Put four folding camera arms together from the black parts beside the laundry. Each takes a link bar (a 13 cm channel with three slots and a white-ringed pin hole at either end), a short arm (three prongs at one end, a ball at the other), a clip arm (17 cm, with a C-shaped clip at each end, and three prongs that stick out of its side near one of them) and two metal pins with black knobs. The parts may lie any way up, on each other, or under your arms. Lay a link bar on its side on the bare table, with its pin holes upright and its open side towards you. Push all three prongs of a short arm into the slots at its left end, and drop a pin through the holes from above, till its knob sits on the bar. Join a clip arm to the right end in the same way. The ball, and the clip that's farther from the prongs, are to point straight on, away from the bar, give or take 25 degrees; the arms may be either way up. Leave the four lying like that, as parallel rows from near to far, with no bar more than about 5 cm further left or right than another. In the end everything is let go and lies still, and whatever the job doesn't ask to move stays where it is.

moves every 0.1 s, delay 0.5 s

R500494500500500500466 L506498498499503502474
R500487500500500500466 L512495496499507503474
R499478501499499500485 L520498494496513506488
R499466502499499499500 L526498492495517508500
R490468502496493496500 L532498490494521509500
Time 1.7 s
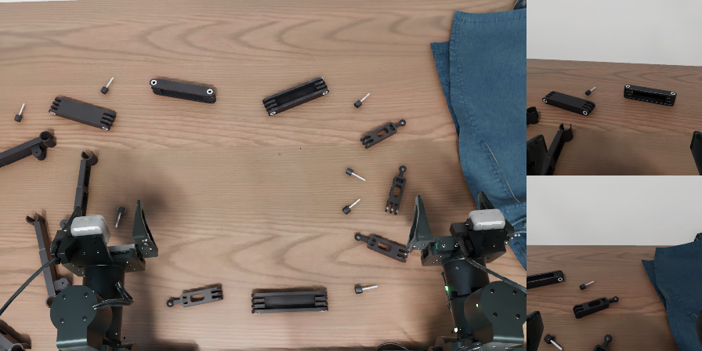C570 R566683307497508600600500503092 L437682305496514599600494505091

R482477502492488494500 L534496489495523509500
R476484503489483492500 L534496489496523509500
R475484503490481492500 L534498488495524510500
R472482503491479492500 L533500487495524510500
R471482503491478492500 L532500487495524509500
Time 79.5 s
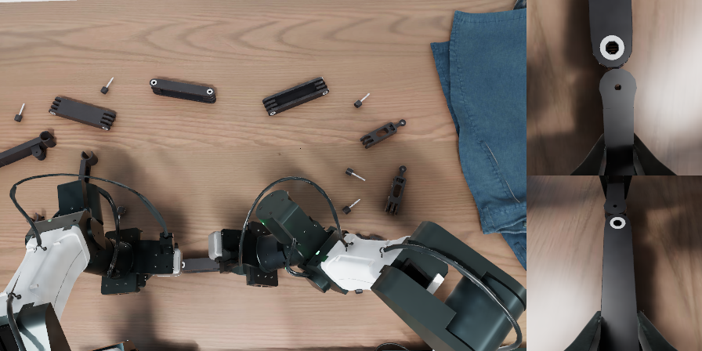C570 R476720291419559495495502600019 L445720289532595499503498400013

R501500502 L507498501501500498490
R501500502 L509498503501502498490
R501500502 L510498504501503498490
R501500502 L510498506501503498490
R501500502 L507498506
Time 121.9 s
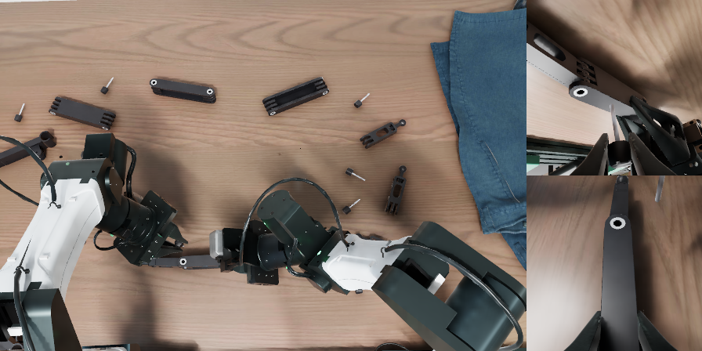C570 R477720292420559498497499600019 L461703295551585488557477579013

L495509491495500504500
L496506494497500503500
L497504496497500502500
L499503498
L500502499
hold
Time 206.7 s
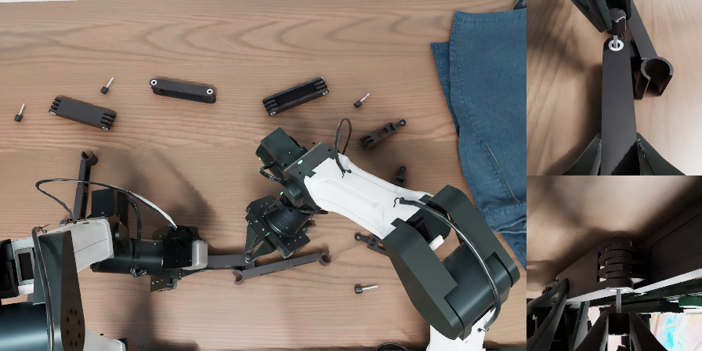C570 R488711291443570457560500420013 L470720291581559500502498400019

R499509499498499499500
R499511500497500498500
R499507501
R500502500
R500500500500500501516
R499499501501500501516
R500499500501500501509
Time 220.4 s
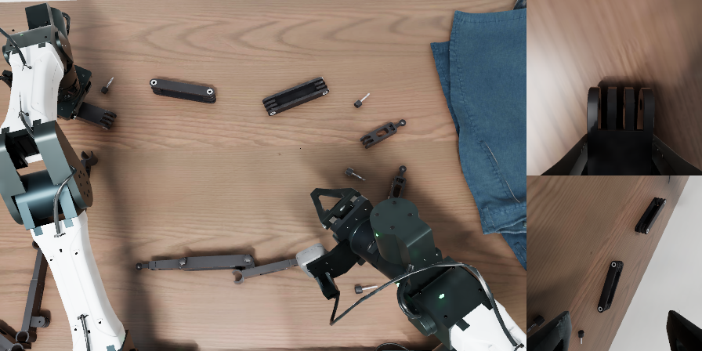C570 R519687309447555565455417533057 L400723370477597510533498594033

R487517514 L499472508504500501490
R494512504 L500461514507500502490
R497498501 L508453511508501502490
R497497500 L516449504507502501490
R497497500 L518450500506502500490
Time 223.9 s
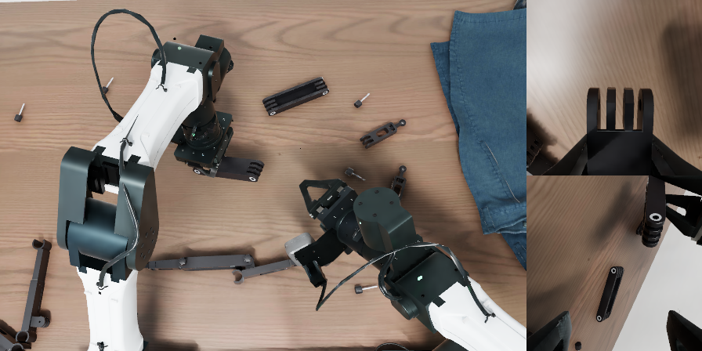C570 R515691314447555565455417533057 L476707329508597478532518593033

L535492495498494495490
L534491496498495495490
L530491498499496495490
L527491499500496495490
L526491500500497495490
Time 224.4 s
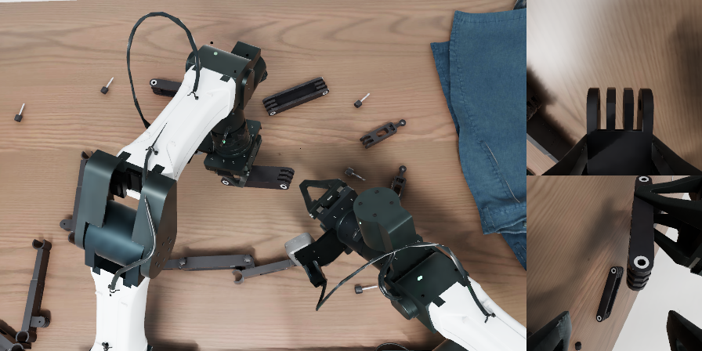C570 R515691314447555565455417533057 L487705324512596474529522593033

L526491500500497496490
L525491500500497496490
L525491499500497496490
L523491500501498495490
L520491502501498495490
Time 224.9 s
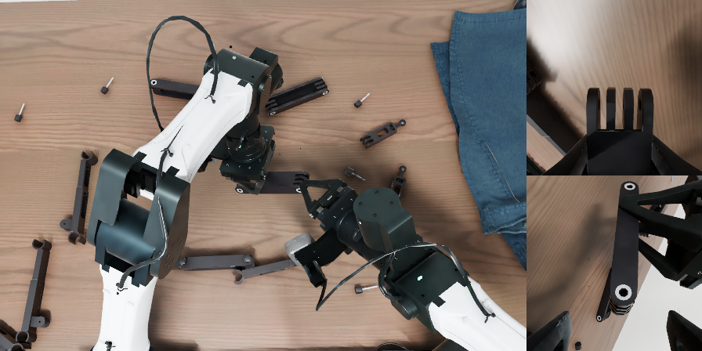C570 R515691314447555565455417533057 L493705321514594470525526593033

L518491503502499495490
L517491504502499496490
L517491504502499496490
L517491504502499496490
L514493502502500496490
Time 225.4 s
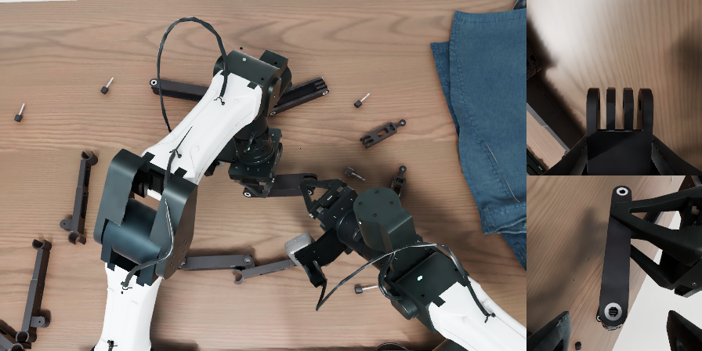C570 R515691314447555565455417533057 L496705320514594468523529593033

L508496501
L504498501
L502498502
L501499502
hold
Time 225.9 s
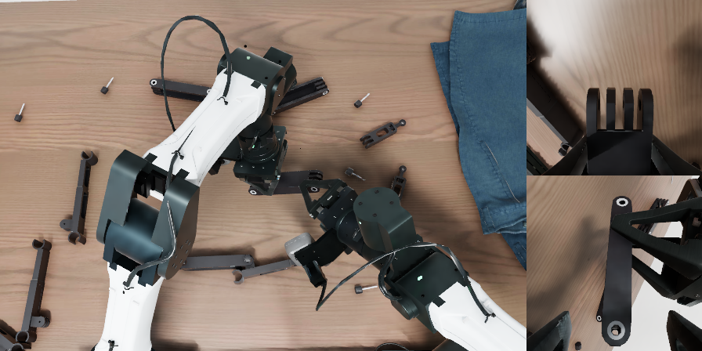C570 R515691314447555565455417533057 L499703320517593469523527593033

hold
R496504502500501502500
R492509504
R493513504498502502500
R496515504496502501500
R498514504497502500500
R497512504497502500500
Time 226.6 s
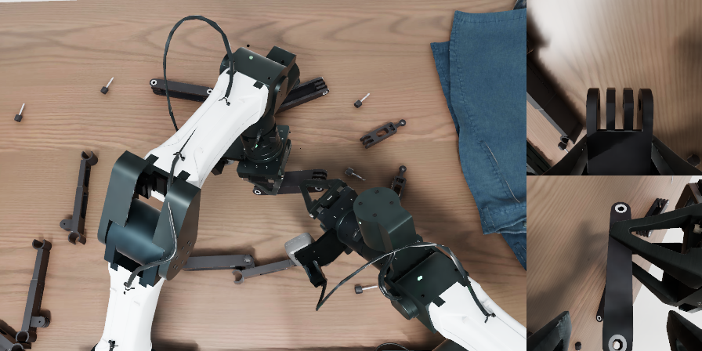C570 R514691314447554565455417533057 L501703320518593469523527593033

R497510504
R497508505
R498505505
R497504505
R497503505
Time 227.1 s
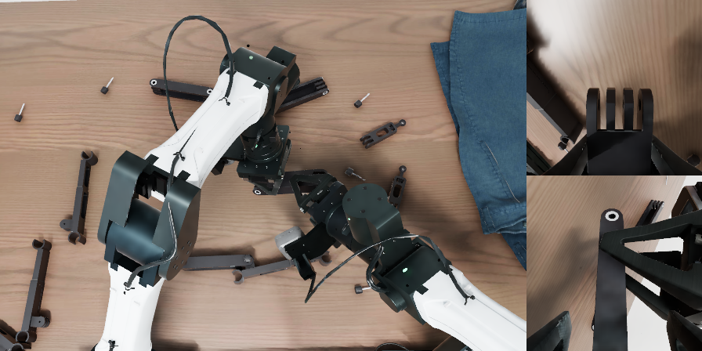C570 R511694317446553565458415533057 L501703320518593469523527593033

R497503505
R499503503
R499502501
R500501500500501501493
R500500500500501501493
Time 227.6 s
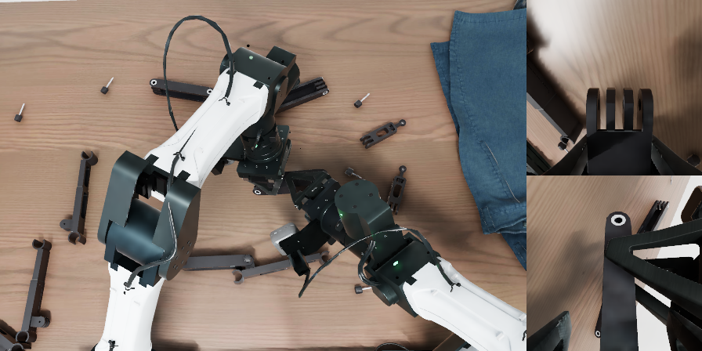C570 R509696319446553565458416534057 L501703320518593469523527593033

R500502499500501500486
R501503499499501500486
R501503499499501500486
R502503500499500500486
R502503500499500500486
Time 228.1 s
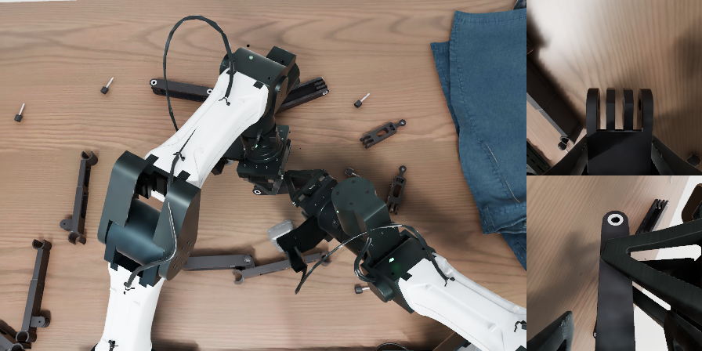C570 R508696320446553566458416533053 L501703320518593469523527593033

R501502499500500500486
R502500500500500500487
R501499500500500500489
R501499500501500500493
R501499500501500500493
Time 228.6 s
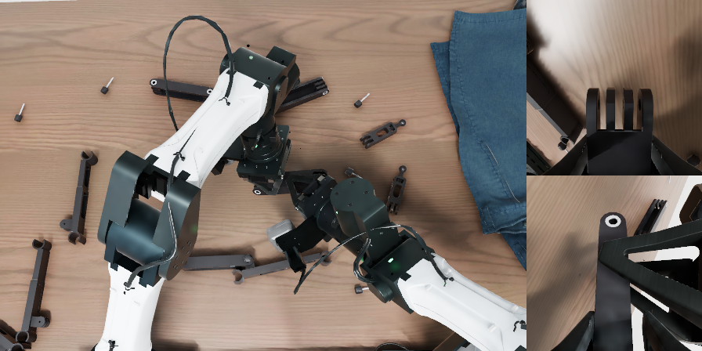C570 R508697320446553566458416534023 L500703320518593469523527594033

R501499500500500500493
hold
hold
L501499499499500500520
L501499499499500500520
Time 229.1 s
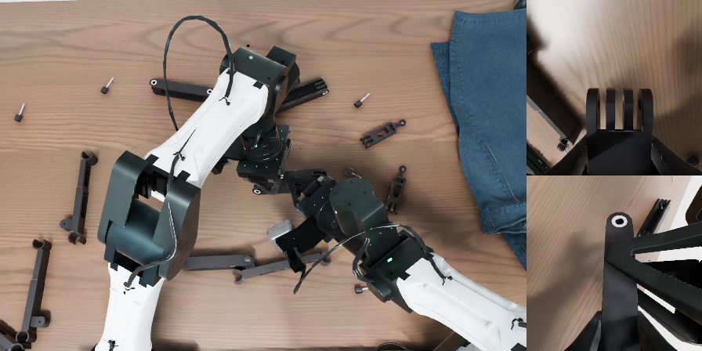C570 R508697320447554566458416535019 L500703320518593469523527594033

L501499500500500500513
hold
hold
hold
hold
hold
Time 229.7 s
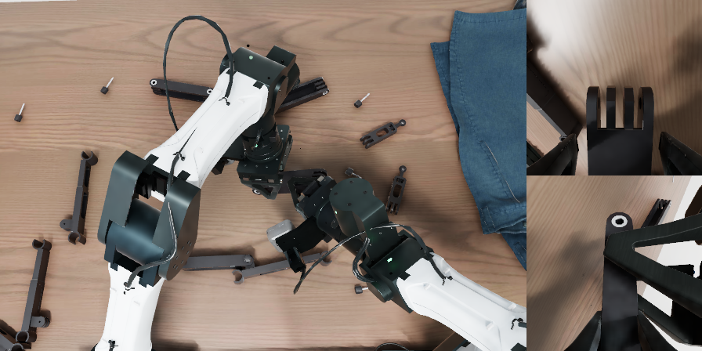C570 R508697320447553566458416535019 L501703320518593469523527594051

L498496504501499500500
L498491509
L497485513502498499500
L496484515503498499500
R499487501503500502490 L485486515500496501500
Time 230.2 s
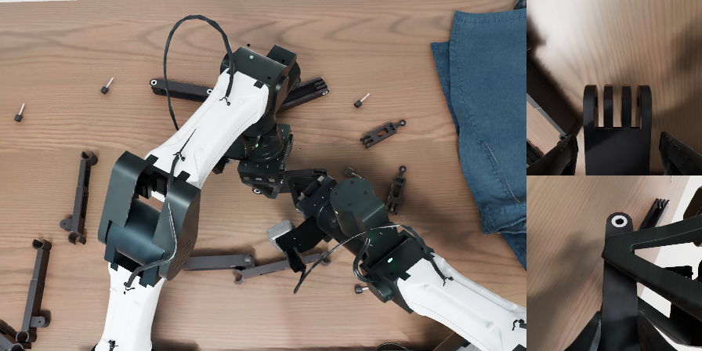C570 R508697320447553566458416534019 L501702321519593469523526594052

R498474503505500503490 L473485516497494502500
R497467505505500504490 L462493520497491502500
R496464507505500504490 L457503521497489502500
R495463508506500504490 L456508517496489502500
R493481504499499503490 L456508517496488502500
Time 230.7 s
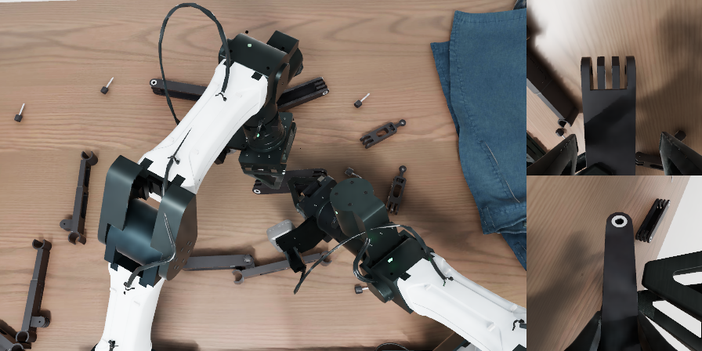C570 R508697320447553566458416534019 L502695323521594473524523595052

R491499500492499501490 L457509518497488502500
R490511497487499501490 L458509518497488502500
R482515496483499507490 L472509512497492502500
R476517496479499512490 L484510506497496502500
R471516494476499515490 L492510502497499502500
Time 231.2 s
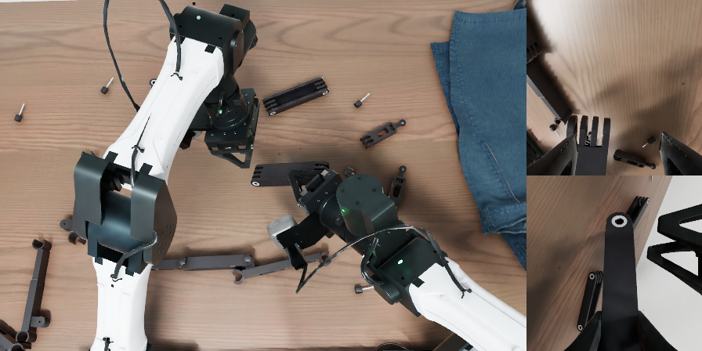C570 R508687320445549568461413531019 L488690331524594474510524597052

R469514492475499516490 L494509501497499502500
R468512491474500516490 L495509501
R467513490473500516490 L495509501
R467514489472500515490 L496508500
R467515488472500514490 L496504500
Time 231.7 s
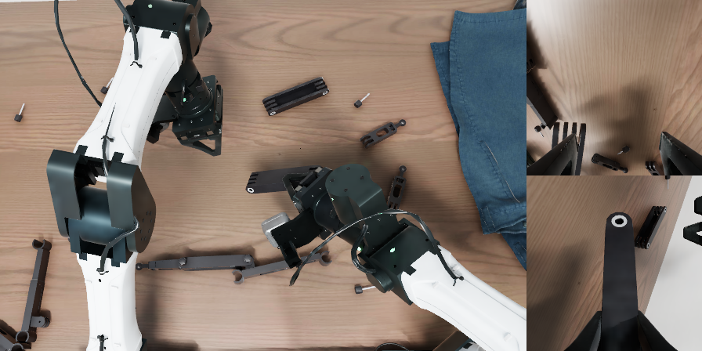C570 R505693319444558558464419546019 L477690336527593476498525597052

R467514487471501514490 L497502500
R468514487471501513490 L497501500
R469514488470501512490 L497501500
R469514488470501511490
R469514487470501510490
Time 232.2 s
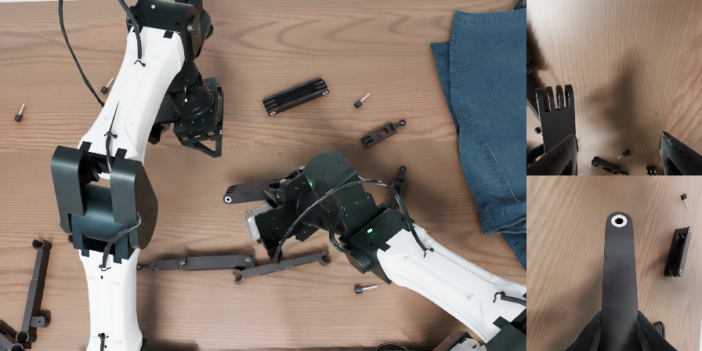C570 R497699317435564541478432570019 L477692336526593474498527596052

R469515485469501509490
R470516485469502508490
R471517485468502507490
R478520485472502505490
R485521485478501504490
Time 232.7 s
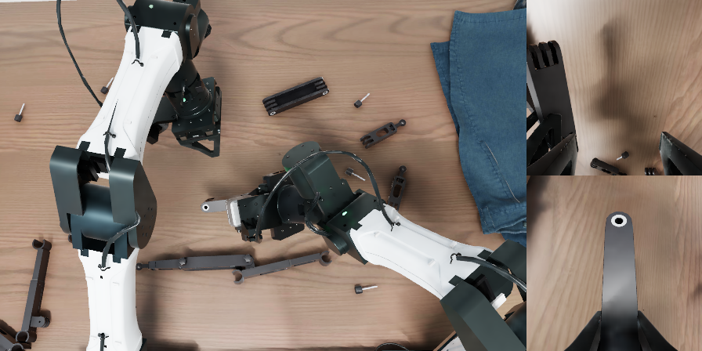C570 R487706315428565523488456589019 L476692336526593474497527596052

R489520486483500503490
R490517488487499503490
R492516489489499502490
R493514490490499502490
R493513492493498503490
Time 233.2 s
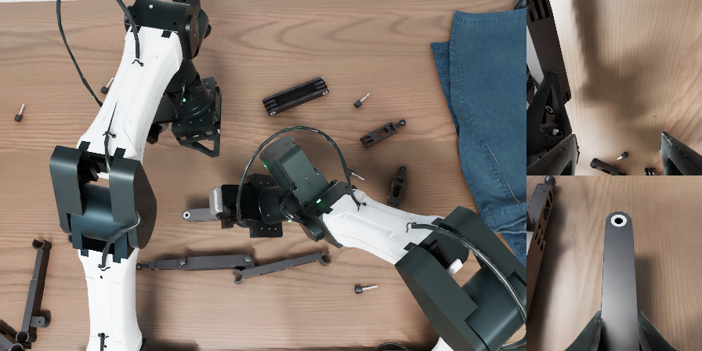C570 R479713311424564505495487599019 L476692336526593474497527596052

R493514494496498503490
R494516494497498502490
R496518493496498501490
R498517491495498500490
R499515490495498500490
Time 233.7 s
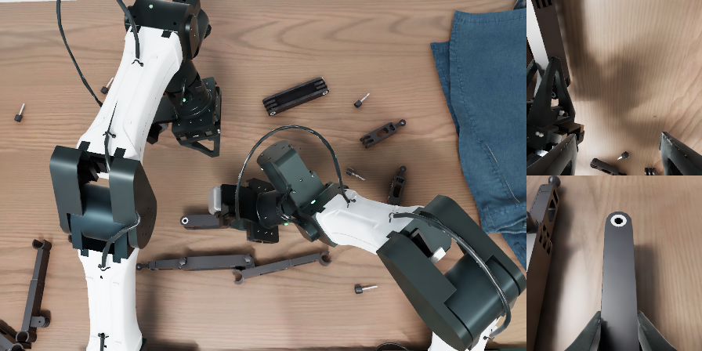C570 R478717310422563500498497600019 L476692336526593474497527596052

R499512490495498500490
R499513489495498500490
R499513489495498500490
R500513489495498499490
R500512490495498499490
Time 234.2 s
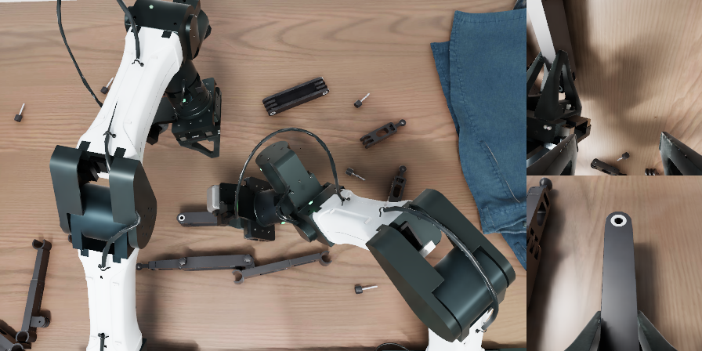C570 R476718311420561501498496600019 L476692336526593474497528596052

R500506493497498500490
R500504496
R500504497
R501504498
R501504498
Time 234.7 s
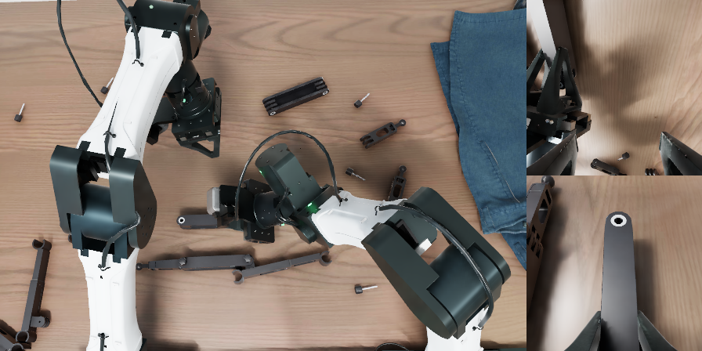C570 R476720310420560499497497600019 L476692336526593474497528596052

R501504498
R501504499
R501504499
R501504499
R501504499
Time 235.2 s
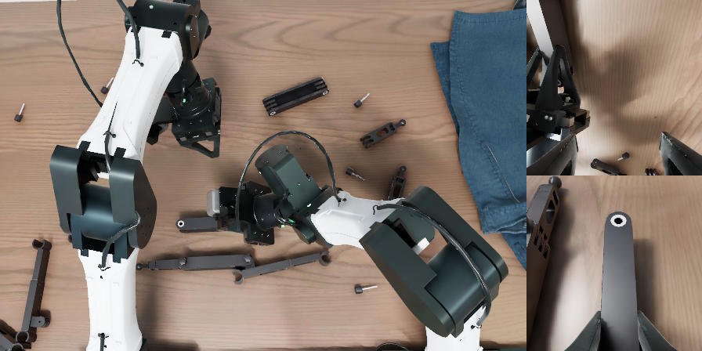C570 R475720309420559497496499600019 L476692336526593474497528596052

R501504499
R501503499
R501503499
R501503499
R501503499
R501503499
R501503499
R501503499
R501503499499501499534
R501503499499500499534
R501498502501501500520
R498488508503501502500
R498489508503501501500
R498489508503501501500
R498480510505502503500
R499470513506502504500
R499461512507501505500
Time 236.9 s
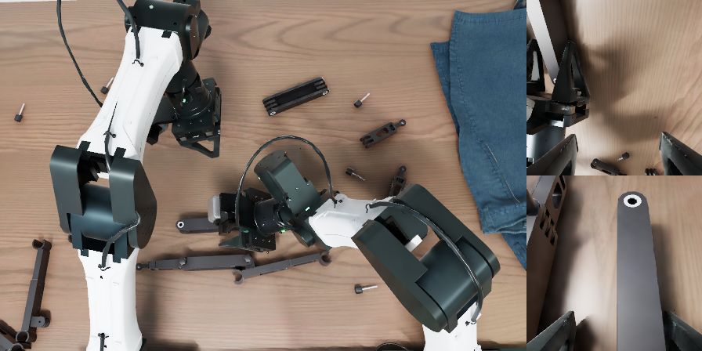C570 R476724307421561494495503600052 L476692336526593474497528596052

R498456511507501505500
R499446513508501507500
R500438515509501508500
R511445509508503505510
R523457501506504501510
R529471495504505498505
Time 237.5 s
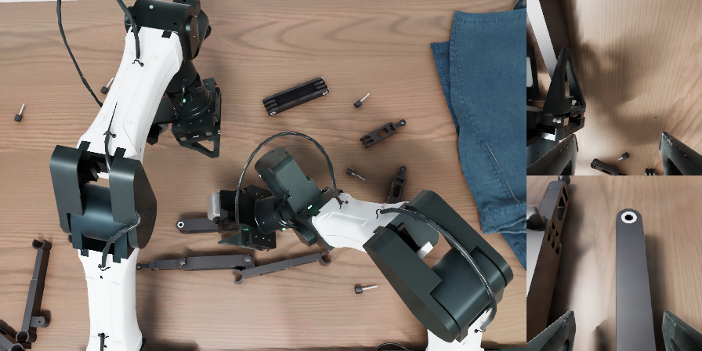C570 R476719307421561496496501600052 L476692336526593474497528596052

R537488495504508495500
R542498498504510492500
R540501500504511492500
R540500502505511491500
R542500502505511490500
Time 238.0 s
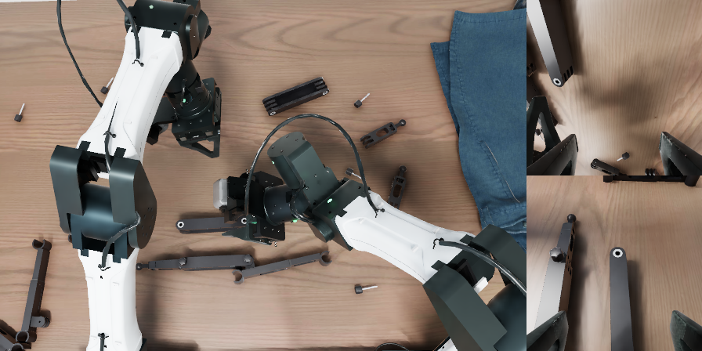C570 R481702307420560502500497600062 L476692336526593474497528596052

R540501502504510490500
R541502502504510490500
R543503501503510489500
R542504501502509489500
R542503501502509489500
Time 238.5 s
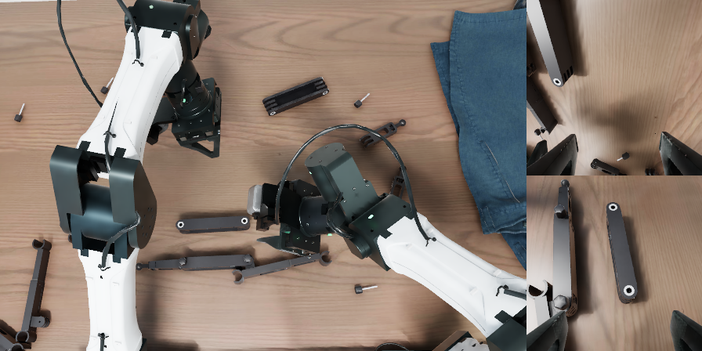C570 R497701304428568512513496599062 L476692336526593474497528596052

R544505499501509489500
R544505498500508489500
R543506498499507489500
R543507497498506488500
R543508496497506488500
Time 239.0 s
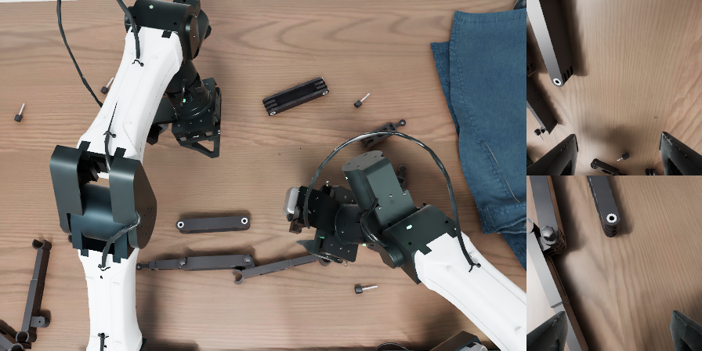C570 R514702303441578521526494596062 L476692336526593474497528596052

R544506496497505489500
R544504496497505489500
R540502497497504490500
R527499500500501493500
R521500501501498494500
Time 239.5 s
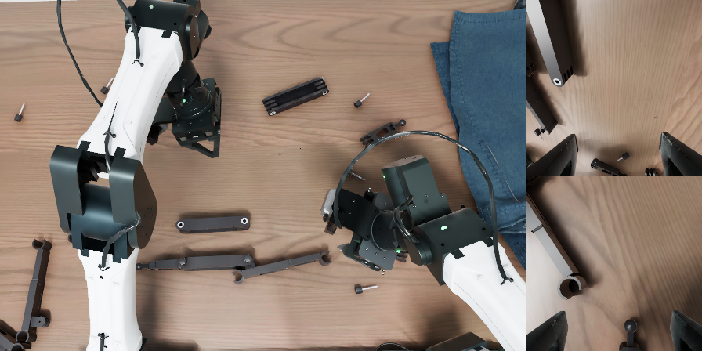C570 R533704300458588521538496592062 L476692336526593474497528596052

R518501499500497495500
R518503498499497495500
R515504498499496495500
R513505498499496496500
R511505497498497497500
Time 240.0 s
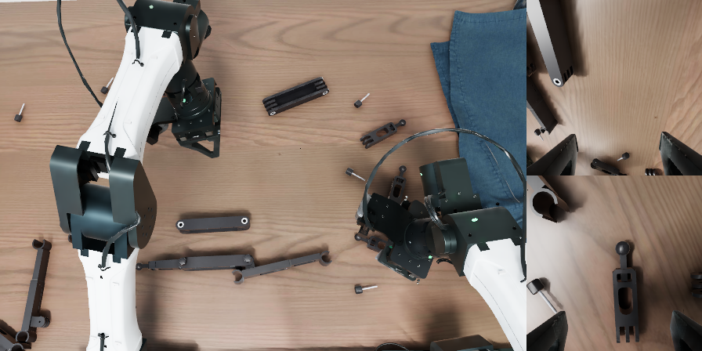C570 R548707296471595515546500589062 L476692336526593474497528596052

R510506496498497497500
R509506496498498497500
R509507495497498497500
R509508494496498497500
R507507494497498498500
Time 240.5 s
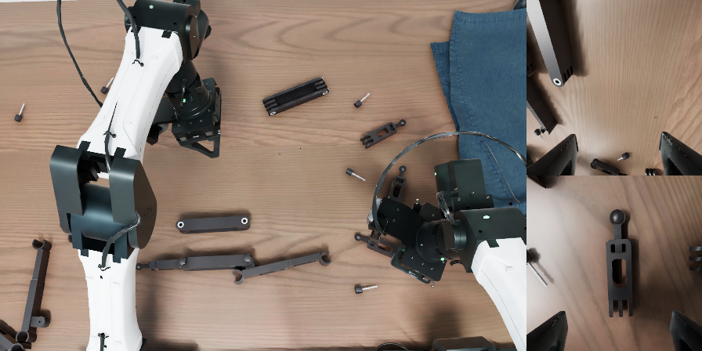C570 R554708294476596513544499590062 L476692336526593474497528596052

R504505496
R503505496
R502504496
R502504496
R502504497
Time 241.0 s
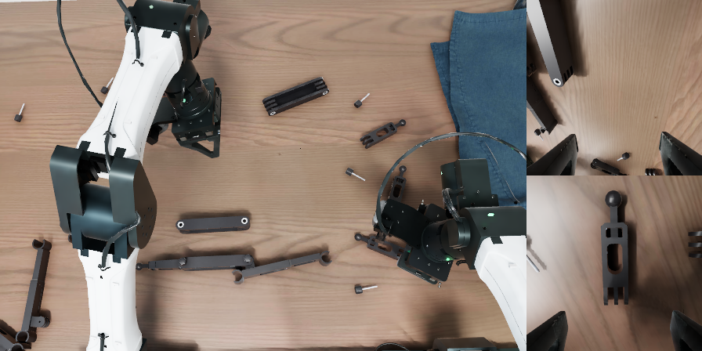C570 R557709294479597511543499590062 L476692336526593474497528596052

R501504497
R501503498
hold
hold
hold
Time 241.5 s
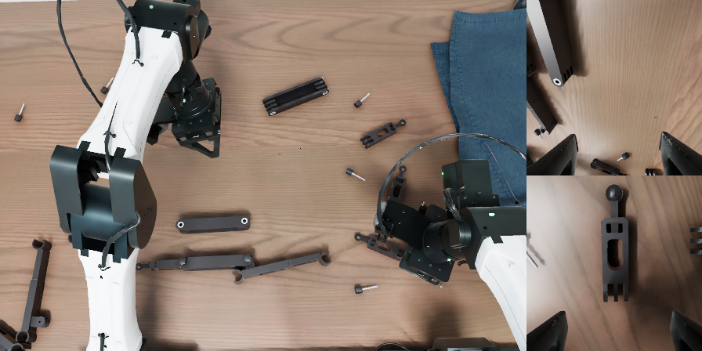C570 R557710293480597511542499591062 L476692336526593474497528596052

hold
R498509496498500500500
R497518493496499500500
R497516494496499500500
R497513501500500500500
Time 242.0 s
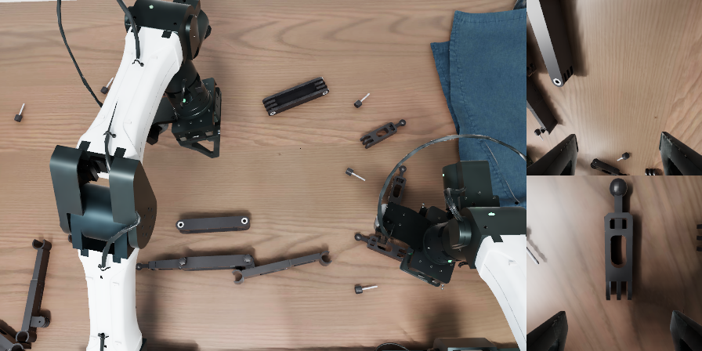C570 R558711293480597509541500591062 L476692336526593474497528596052

R497511507503500500500
R496513505
R496512503
R496510502
R496507504
R496506506502500500500
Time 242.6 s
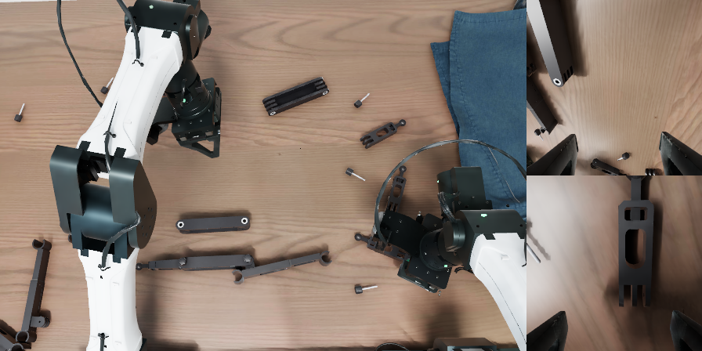C570 R558717291480598505541504591062 L476692336526593474497528596052

R496506507503501500500
R496507507503501500500
R497505505
R497502504
R497500503
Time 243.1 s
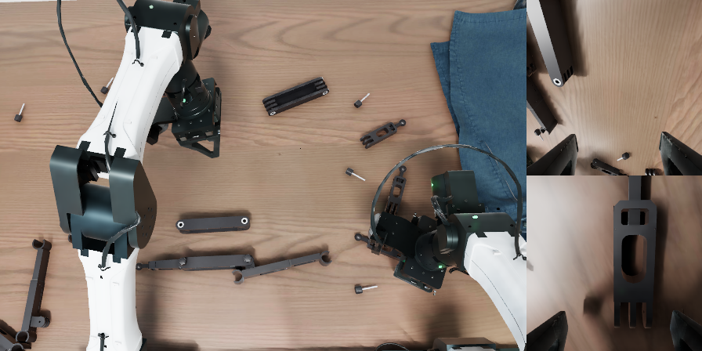C570 R557721291480598506541503591062 L476692336526593474497528596052

R497499504
R497499504
R497500504502500500493
R498500503502500500493
R499500501501500500486
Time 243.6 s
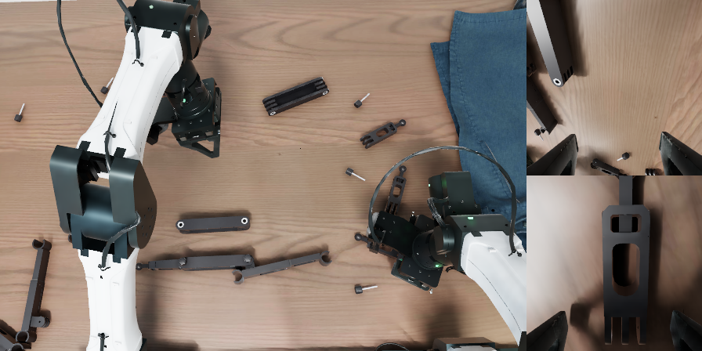C570 R557723292480598507542502591062 L476692336526593474497528596052

R499500500500500500486
R500500500500500500486
R500500501500500500486
R500499501500500500486
R500499501500500500486
R500499501500500500486
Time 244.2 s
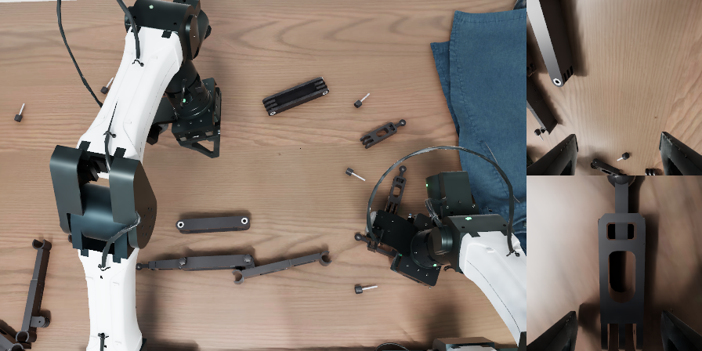C570 R556723293480598509542501591047 L476692336526593474497528596052

R500500501500500500487
R500500501500500500488
R500500501500500500493
R500493504502500500493 L500497498501501499500
R500486508504500501493 L499493495
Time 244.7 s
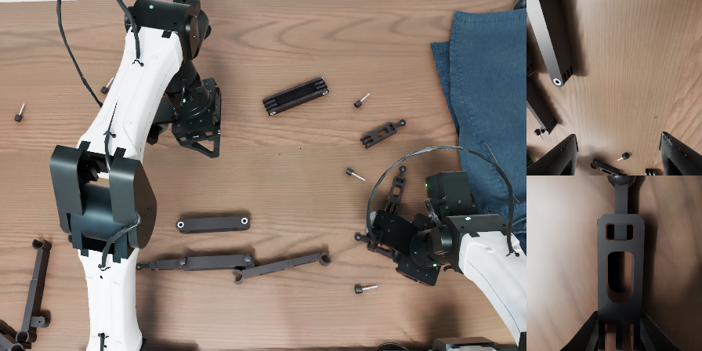C570 R556723293480598509542501591022 L476692336526593474497528596052

R500477510506500501490 L497490493
R500469514508500501490 L497484493503500499500
R492466510509496501490 L496479491505500499500
R485466502507492501490 L496475490505501499500
R474475501508488502490 L499479485503503498500
